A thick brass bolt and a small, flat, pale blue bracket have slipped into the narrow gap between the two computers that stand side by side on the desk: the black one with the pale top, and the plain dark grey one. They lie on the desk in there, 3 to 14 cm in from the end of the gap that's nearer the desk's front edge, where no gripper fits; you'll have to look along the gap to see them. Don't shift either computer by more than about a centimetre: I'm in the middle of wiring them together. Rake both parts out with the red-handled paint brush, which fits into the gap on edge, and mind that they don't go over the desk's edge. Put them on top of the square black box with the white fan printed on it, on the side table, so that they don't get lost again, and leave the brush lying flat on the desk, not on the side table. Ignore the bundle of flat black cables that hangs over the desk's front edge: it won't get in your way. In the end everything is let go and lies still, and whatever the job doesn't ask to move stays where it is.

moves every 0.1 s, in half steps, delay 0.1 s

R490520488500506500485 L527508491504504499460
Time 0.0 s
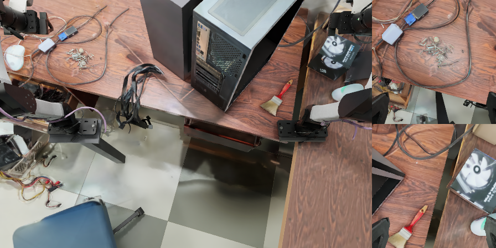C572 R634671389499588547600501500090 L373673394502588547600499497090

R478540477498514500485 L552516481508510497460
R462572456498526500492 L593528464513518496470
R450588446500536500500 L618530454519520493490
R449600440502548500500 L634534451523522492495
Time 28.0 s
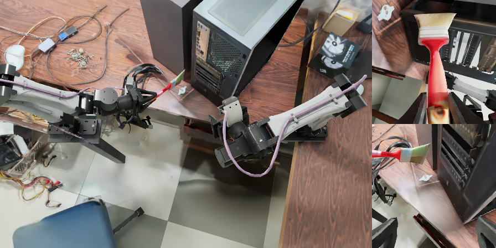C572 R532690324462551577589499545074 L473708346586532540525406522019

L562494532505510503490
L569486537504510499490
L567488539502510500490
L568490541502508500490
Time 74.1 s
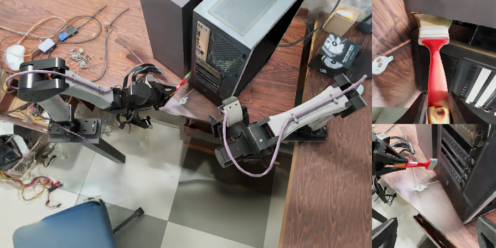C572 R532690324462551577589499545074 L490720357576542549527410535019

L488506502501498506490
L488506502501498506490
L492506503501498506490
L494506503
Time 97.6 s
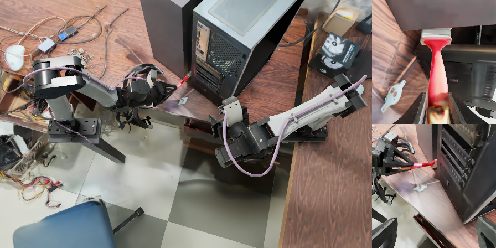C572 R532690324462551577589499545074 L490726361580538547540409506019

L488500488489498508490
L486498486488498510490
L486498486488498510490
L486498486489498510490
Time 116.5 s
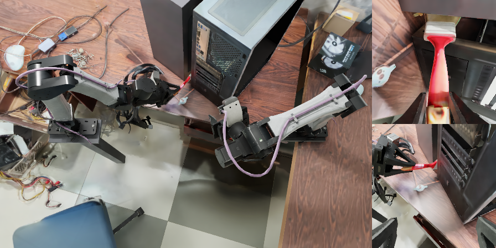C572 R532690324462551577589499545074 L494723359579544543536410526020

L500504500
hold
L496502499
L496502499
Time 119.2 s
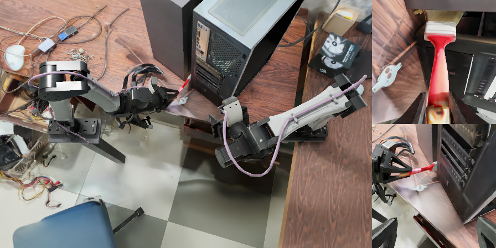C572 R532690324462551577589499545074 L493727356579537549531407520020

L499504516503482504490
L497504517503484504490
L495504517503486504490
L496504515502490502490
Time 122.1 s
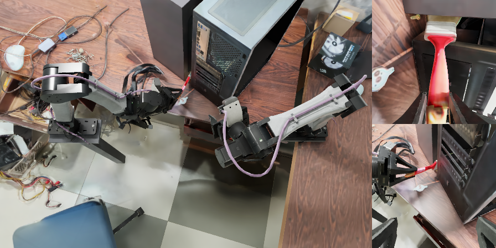C572 R532690324462551577589499545074 L496726357572539558529408526020

L506498485495506497490
L506498485495506497490
L506498485495506497490
L506498487495506497490
L506498487495506497490
L505498491
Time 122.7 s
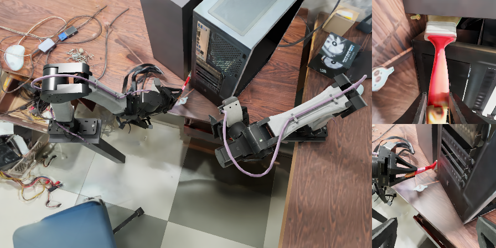C572 R532690324462551577589499545074 L496726357571539558528408527020

L505498491
L503500493
L503500493
L503500493
L503500493
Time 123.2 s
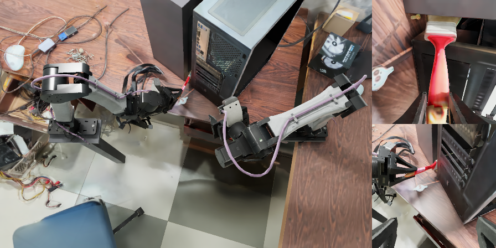C572 R532690324462551577589499545074 L496726357572539558528408527020

L503500493
L503500493
L505500493
L503500493
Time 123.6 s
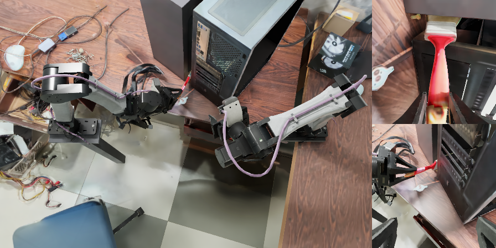C572 R532690324462551577589499545074 L496726357572538558527408527020

L503500495
L503500495
L503500495
L503500495
L503500493
L502500489
L500502488500502502490
L500502486
L497502484
L497502484
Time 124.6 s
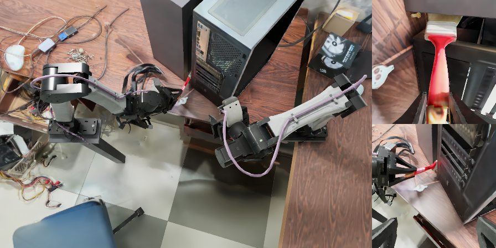C572 R532690324462551577589499545074 L496726356573539557528408527020

L496502488
L497502492
L495502497
L495502497
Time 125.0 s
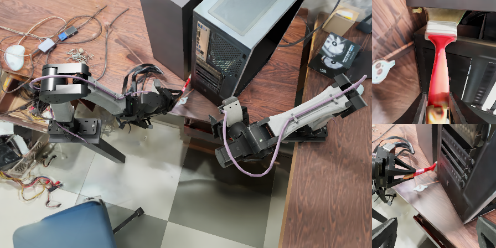C572 R532690324462551577589499545074 L496726355573539556528408528020

L495502497
L496502499
L496502501
L496502501
L496502503
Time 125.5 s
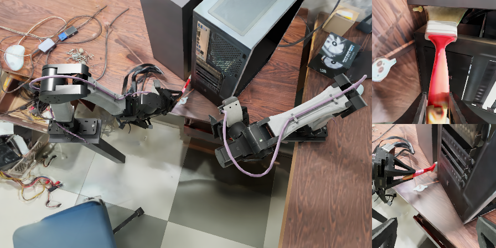C572 R532690324462551577589499545074 L496726355573539556528408527020

L496502503
L497502505
L499502504
L499502504
L496502501
L493502497
L491502493
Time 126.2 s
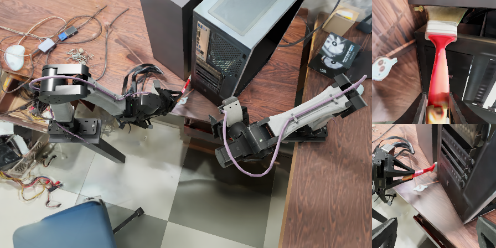C572 R532690324462551577589499545074 L496726354573539556528408527020

L488502492500496502490
L489502494500494502490
L489500494500492502490
L490500500500492500490
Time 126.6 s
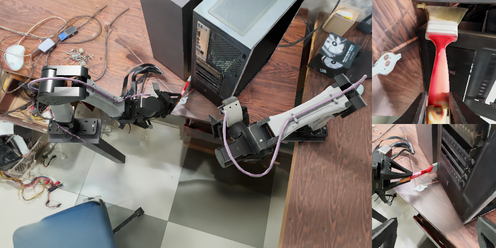C572 R532690324462551577589499545074 L495726352572540557529408527020

L490500504500494500490
L493500509
L494498511
L494498511
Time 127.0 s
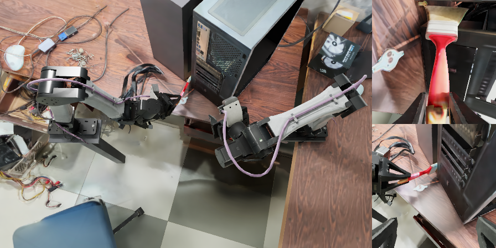C572 R532690324462551577589499545074 L495726351572540557529408527020

L494498511
L495500509
L495500509
L497500507
L497500507
L499500504
L497500505
L499500504
L498500502
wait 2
L495500507
L491502510500498502490
L490502514
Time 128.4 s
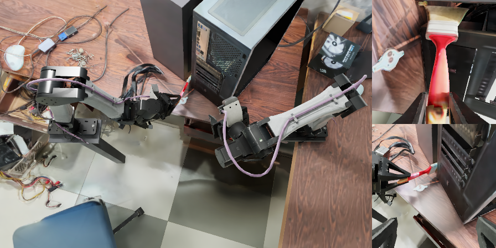C572 R532690324462551577589499545074 L494726351572540557529408528020

L489502518501498504490
L495502519
L503502520503498506490
L509502517503498506490
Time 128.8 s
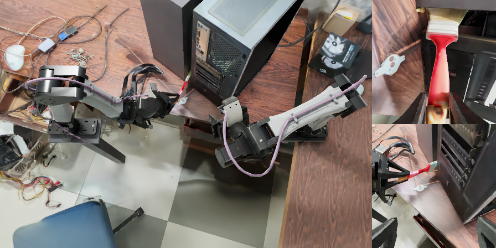C572 R532690324462551577589499545074 L493726352571540558529409528020

L513502518503498506490
L515502520505500505490
L516504522505500505490
L514504520505500505490
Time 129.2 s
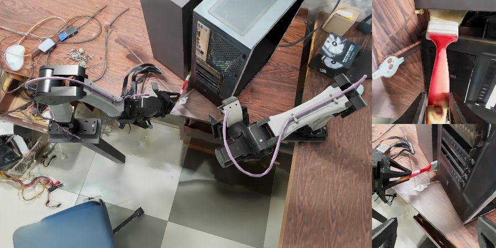C572 R532690324462551577589499545074 L494726353569542559531409528020

L511502516
L509504515
L506502513
L506502513
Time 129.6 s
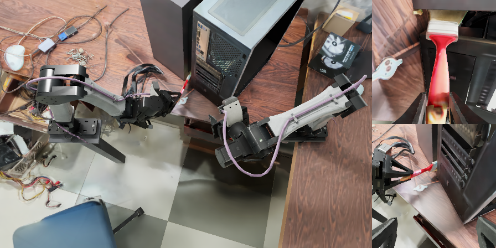C572 R532690324462551577589499545074 L495726354569542559532409528020

L506504513
L506502513
L504502510
L501502508
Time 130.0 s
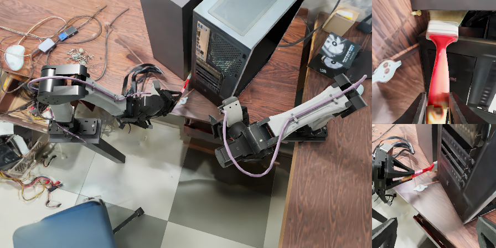C572 R532690324462551577589499545074 L496727354569542559533409527020

L501502506
L499502506
L501500506
L499500506
L499500504
hold
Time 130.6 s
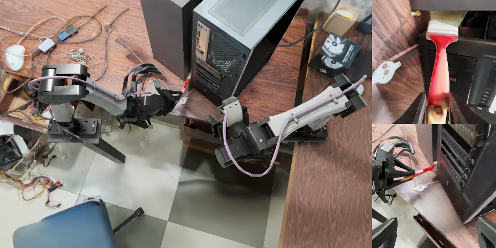C572 R532690324462551577589499545074 L496727355569542559533409526020

hold
L500502500500496500490
L499504496498492502490
L501504492499490504490
L500504486499488504490
L497504482499488506490
L495504481499488506490
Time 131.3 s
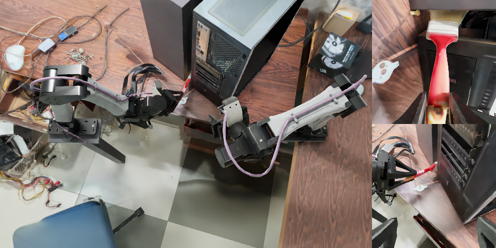C572 R532690324462551577589499545074 L497727354567543561533410528020

L492502477499488504490
L490502477499490504490
L488502476496492503490
L486500476496494503490
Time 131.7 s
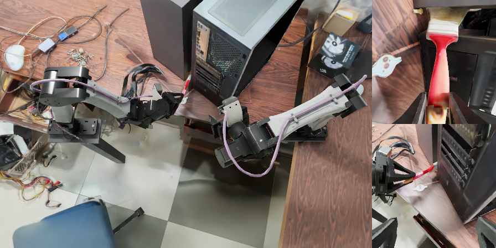C572 R532690324462551577589499545074 L497726352563544564533410529020

L484500476496496503490
L480500475
L478500475
L475498474
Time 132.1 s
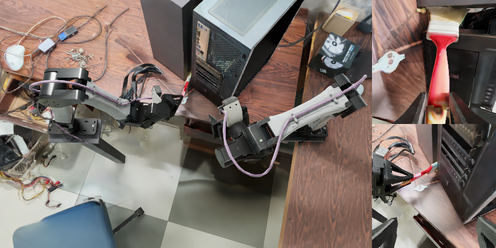C572 R532690324462551577589499545074 L496727350562544565534410529020

L475498474496502501490
L474498476
L474498478496504501490
L472498478496506501490
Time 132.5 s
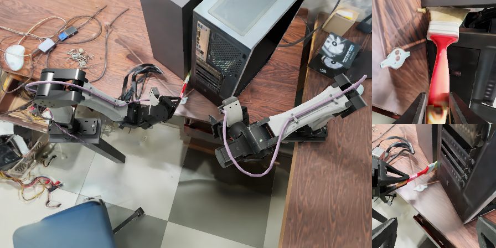C572 R532690324462551577589499545074 L494727348563545564534411529020

L472498478496506501490
L472498478496506501490
L472498478496508501490
L470498479498508500490
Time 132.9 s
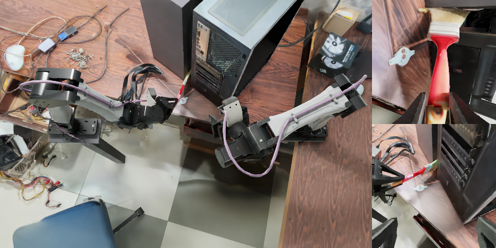C572 R532690324462551577589499545074 L491726347564545562534411530020

L470496479498510500490
L472496478498510500490
L470498479496510501490
L470498479496510501490
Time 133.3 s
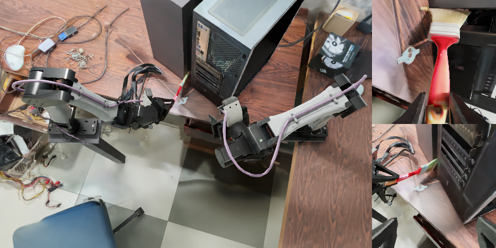C572 R532690324462551577589499545074 L487726346567546559535411529020

L472484480496510501490
L477470482494510501490
L481452485494510499490
L488438488493512495490
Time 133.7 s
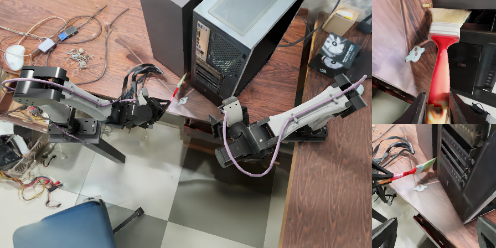C572 R532690324462551577589499545074 L482725344567549555540413529020

L490422489494512489490
L492406487495514481490
L492396487496514474490
L497384484496516466490
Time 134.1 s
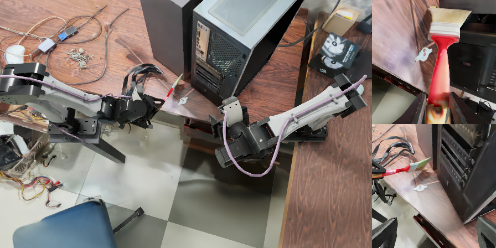C572 R532690324462551577589499545074 L475723345565557550547418532020

L511372480497516458490
L519360481498516452490
L532368483502514453490
L538382485505512455490
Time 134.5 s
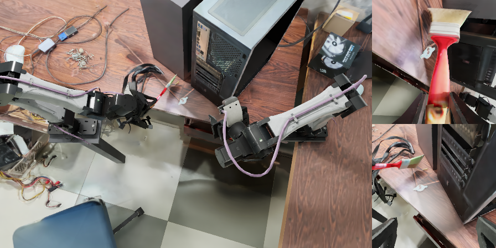C572 R532690324462551577589499545074 L470717344568558545547419535020

L542396487507510458490
L545398488507508458490
L547394490507508456490
L547392492507506456490
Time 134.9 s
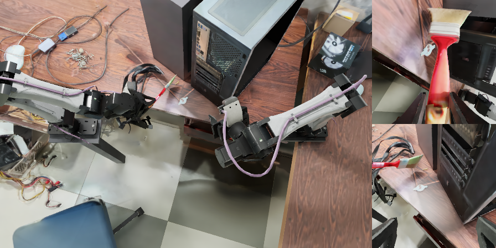C572 R532690324462551577589499545074 L469717343568559544548419534020

L547396492507506456490
L545408492505504459490
L542424497504502465490
L536438498501500471490
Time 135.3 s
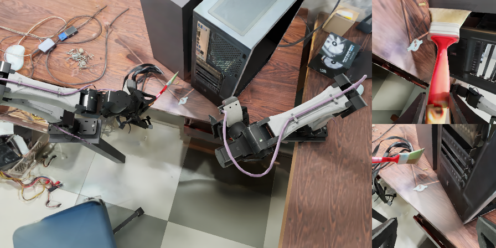C572 R532690324462551577589499545074 L472711343574552543542415531020

L528450499500498476490
L518464501501498482490
L510478500500498488490
L507488503499498492490
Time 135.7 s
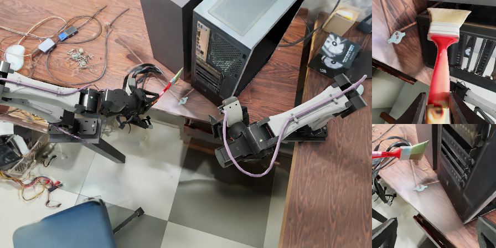C572 R532690324462551577589499545074 L475705343578545543534411531020

L502494502
hold
hold
hold
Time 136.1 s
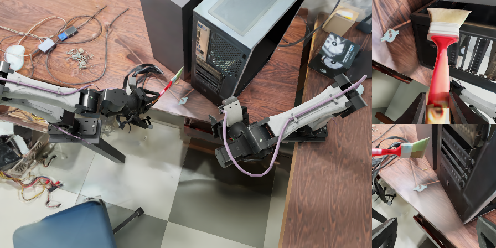C572 R532690324462551577589499545074 L476704343579543544532410531020

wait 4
L498504500
L498504500
R500500500500500500494 L465524508513504528490
R500500500500500500494 L430544518528508556490
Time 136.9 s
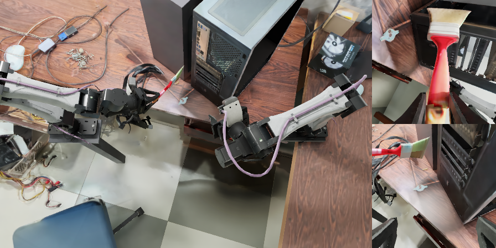C572 R532690324462551577589499545072 L475704343578544544533411531020

R498500500500500500488 L404542530538510571490
R498500500500500500488 L391536541544510578490
R500500500500500500490 L390528547546508578490
R500500500500500500495 L390524545546510579490
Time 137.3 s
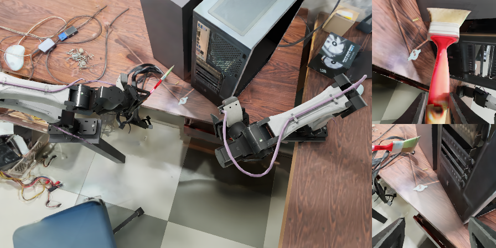C572 R532690324462551577589499545057 L462706347566556549557419515020

R498500498 L392522547547510577490
R496500499498500502500 L393520550547512577490
R479518506496504503500 L398520558547512575490
R462534515492508503500 L403518565547514575490
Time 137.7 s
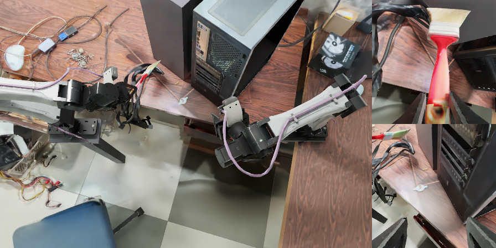C572 R531690324461551577589500545055 L448707354550563560579439497020

R444558528492514499500 L411518574549514573490
R433572536489518498500 L414522579549516573490
R427576537488520498500 L416532593550516571490
R429576536486520500500 L422538602550516567490
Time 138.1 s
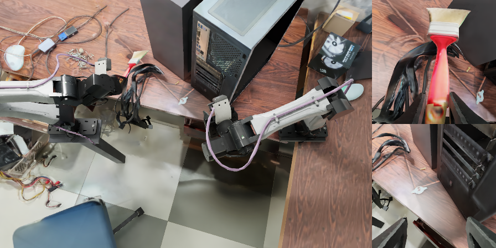C572 R523701330471553579594498535055 L436709367535560572592465484020

R433576536486520500500 L445534607545514553490
R438578539486520500500 L469524605541516540490
R440580541486520500500 L492522599535518527490
R445582544486522500500 L506524594529518517490
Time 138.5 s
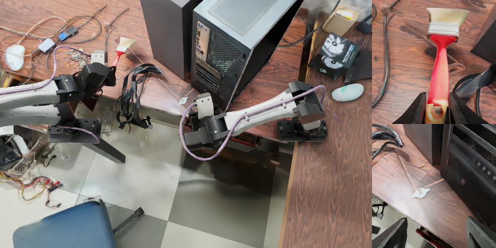C572 R513712337481557580597498525055 L425715384521553582598491481020

R449584547484522501500 L519528590524520508490
R453586548484522501500 L527526589521520503490
R460588549484522499500 L531532590518520499490
R460588549486522498500 L534536592518518497490
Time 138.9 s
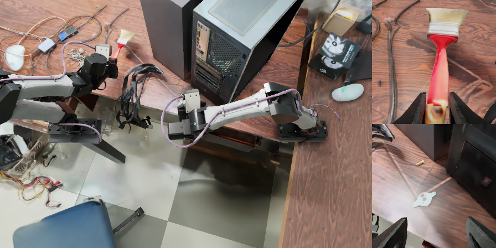C572 R505725346490562578599498513055 L424724398519550584598499478020

R465576542488518498500 L527546579514514498490
R471564535490516500500 L525542567512512496490
R487540518494510499500 L525528551513510494490
R497524505496506499500 L520526537511506494490
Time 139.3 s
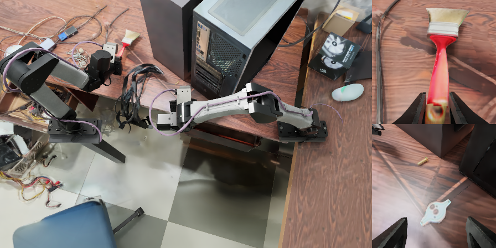C572 R499734354496565576600500505055 L425737408520552583597502476020

R504514497 L514534522506506497490
R504512497 L506546513498504502490
R504514497 L503532508
R504516497 L505516505
